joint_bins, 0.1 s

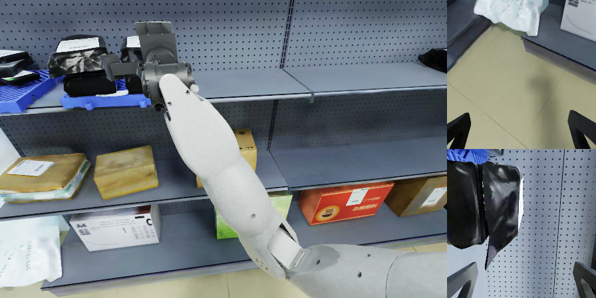R joints -39 -9 12 117 113 -24 74, 664 -253 151, 90 -43 -1, 1 -1 100, 89. L joints -6 8 0 -97 0 40 -1, 596 282 -472, 78 8 -62, -1 -99 -14, 90. Torso joints -444. Base. Head -44 37. Camera 176 7 274, 58 -55 -60, -69 -72 0

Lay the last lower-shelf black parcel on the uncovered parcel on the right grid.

136 123 120 140 122 132 130 255 128 128 128 128 128 128 128 254 128 128 128 128 128 128
